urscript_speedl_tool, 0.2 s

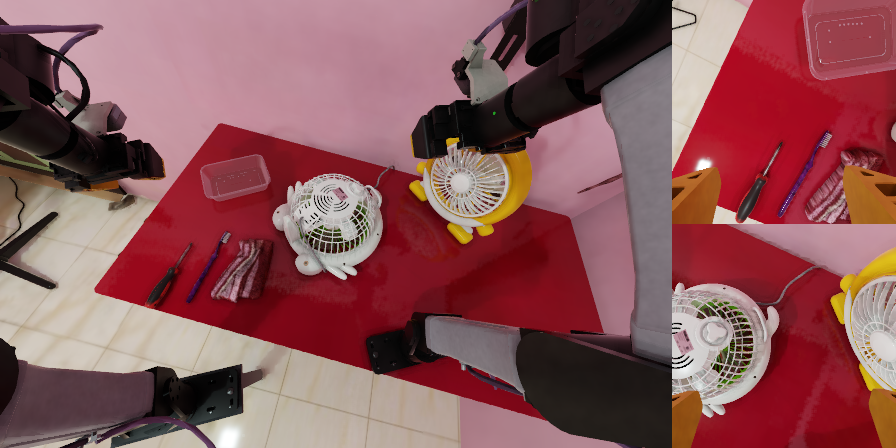R 212 259 305, -11 88 47, 98 1 21, 93. L -325 362 279, 2 95 33, 96 -11 26, 65. Camera 568, 9 87 49, 99 -10 0

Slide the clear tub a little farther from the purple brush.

speedl(in_tool([0.000, 0.000, 0.000, 0.00, 0.00, 0.00]), a=5) # right
rq_move(0) # right
speedl(in_tool([0.093, 0.028, 0.246, -0.19, -0.33, -0.26]), a=5) # left
rq_move(100) # left
